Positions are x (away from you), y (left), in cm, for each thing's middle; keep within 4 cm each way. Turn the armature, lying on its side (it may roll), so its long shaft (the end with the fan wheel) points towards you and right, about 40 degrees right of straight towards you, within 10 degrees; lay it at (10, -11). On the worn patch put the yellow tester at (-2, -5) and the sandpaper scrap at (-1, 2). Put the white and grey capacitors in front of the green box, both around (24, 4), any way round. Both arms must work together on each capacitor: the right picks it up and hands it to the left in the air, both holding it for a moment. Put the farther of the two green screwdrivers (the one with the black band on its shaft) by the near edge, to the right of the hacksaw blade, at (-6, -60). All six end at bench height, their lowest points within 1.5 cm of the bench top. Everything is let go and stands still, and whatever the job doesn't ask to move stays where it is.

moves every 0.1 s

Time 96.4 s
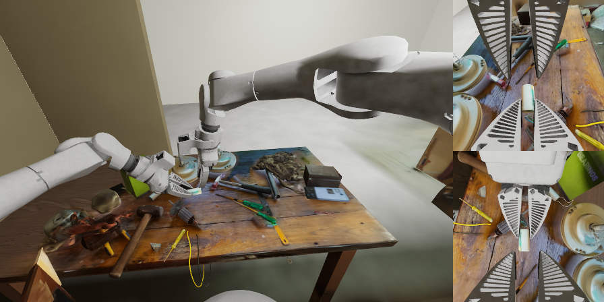C529 R473614392476596516471477593044e556524328 L464625392557577529522520405024e386545283 E500530

R500500496
R500500496
R500500497
hold
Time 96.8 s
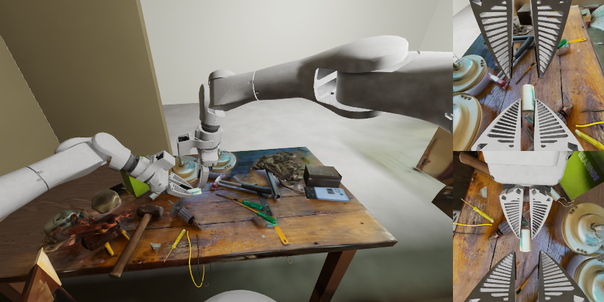C529 R473614391476596515471478593044e556524328 L464625392557577529522520405024e386545283 E500530

hold
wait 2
L498500501500498499490
L496500502500496499490
L489502503500491498490
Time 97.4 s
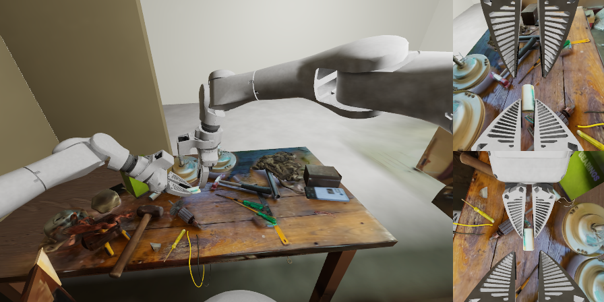C529 R473614391476596514471479593044e556524328 L463623394556576532527520406024e385544281 E500530

L486502503500487497490
L479506502499484496490
L477508502498482496490
L475509502498481496490
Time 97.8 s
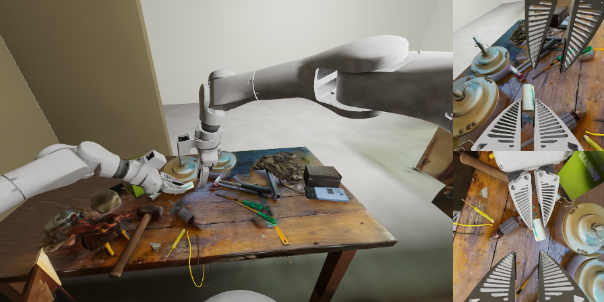C529 R473614391476596514471479593044e556524328 L454622398552572546550518415024e382543274 E500530

L476508502498481496490
L475509501498481496490e496506480
L476509501498481495490e497510480
L480516496496481494490
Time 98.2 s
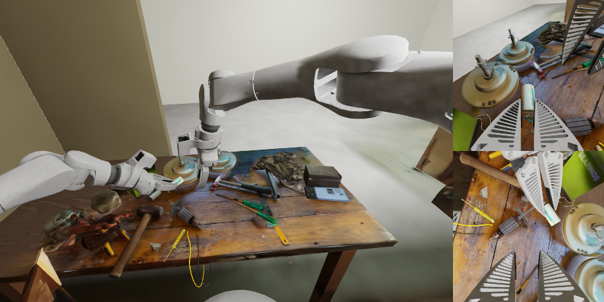C529 R473614391476596514471479593044e556524328 L442621402542568560573513433024e380544266 E500530

L480515497496481495490
L479515501498482496490
L480520501498482495490e503528487
L481527501498482495490e505536487
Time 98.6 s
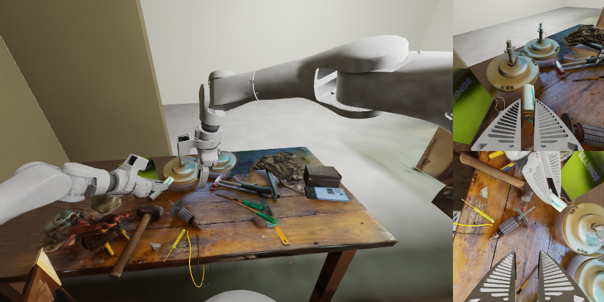C529 R473614391476596514471479593044e556524328 L430625405529566569589508455024e381550262 E500530

L485535499497482494490
L485535501498483494490
L482532503499483494490
L489531501499488496490
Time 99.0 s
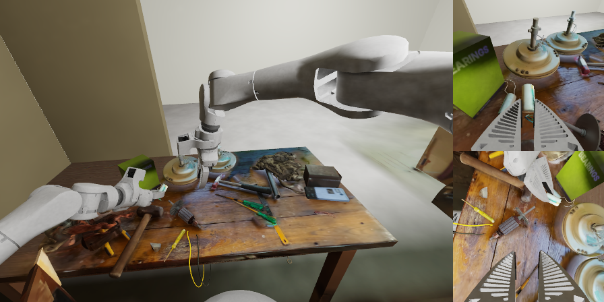C529 R473614391476596514471479593044e556524328 L422637406517566574597501477024e384562259 E500530

L495530500499494497490
L498523500
L499517500
L500509499500500500520
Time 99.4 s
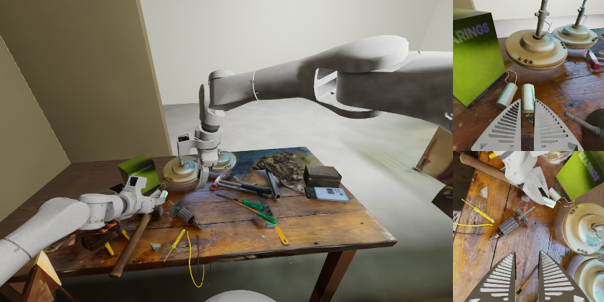C529 R473614391476596514471479593044e556524328 L421645406516566574598499481024e386566259 E500530

L500503500500500501520
L499498496501500501518
L499493495
L499484490503500499500
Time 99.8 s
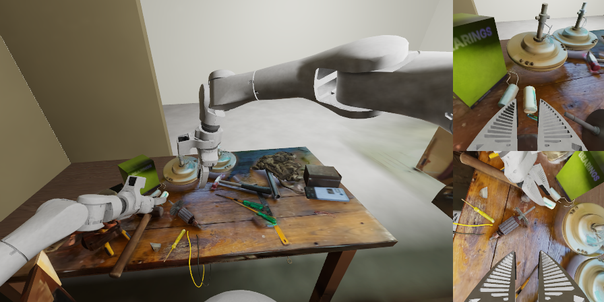C529 R473614391476596514471479593044e556524328 L420642406515564575598499481041e385566257 E500530

L499477486505500499500
L501488487
L504502490
L502503496
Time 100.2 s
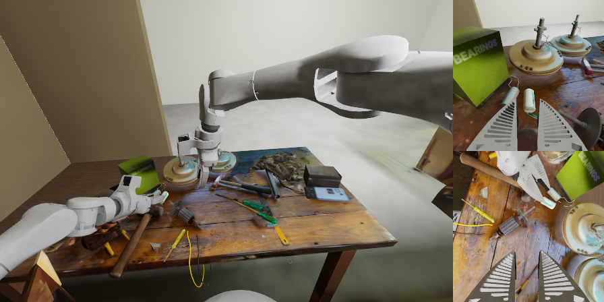C529 R473614391476596514471479593044e557524328 L420637403515561578598499481041e384564252 E500530

hold
hold
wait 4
R503502500500501501490 L501496500499502501524
R505503500500502502490 L503493499499504502524
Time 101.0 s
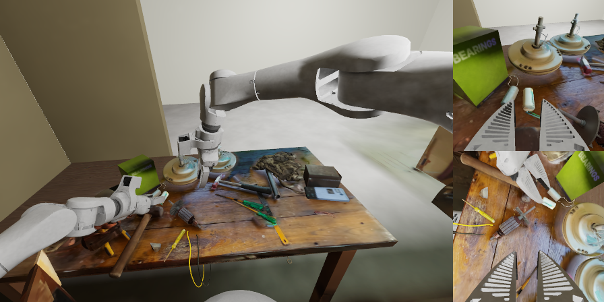C529 R474614391475596515472478593036e558524328 L420637402516562577598500480057e383562253 E500530

R513507501499505504494 L506484498498508504514
R520512500498507505500 L507479496497511506500
R529516500497510506500 L508473496497514509500
R532517500497511508500 L509471495497516510500
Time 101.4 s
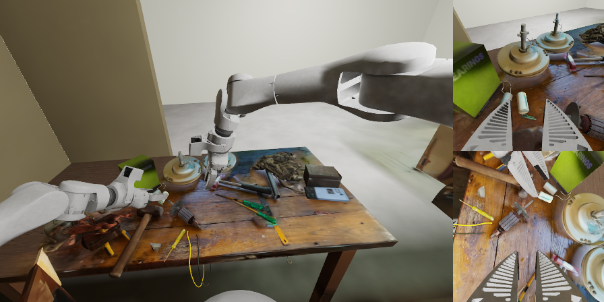C529 R481618391469594515483479596033e569527328 L425630400523567571593507463065e381553256 E500530

R534518500497512508500 L508475495497516511500
R535519499497512508500 L506480496498516512500e498479513
R535520499497512508500 L507486497498516512500e500487514
R536520499497512509500 L510492496497516511500
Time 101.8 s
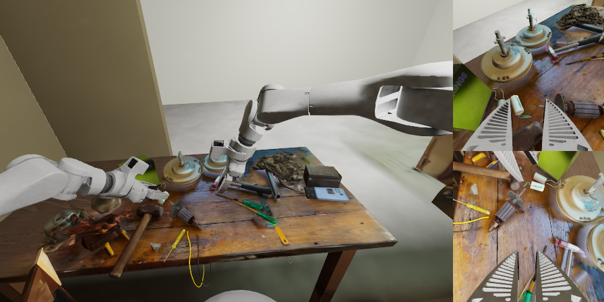C529 R494624391461590517501482598033e586534324 L431626396528575560580517442065e380544261 E500530

R536520499497512509500 L509492497497516510500
R534519499497511509500 L507489500498516510500
R533518499497511508500 L507489501499516510500e503497517
R533518500497511509500 L508488502499516510500e504500517
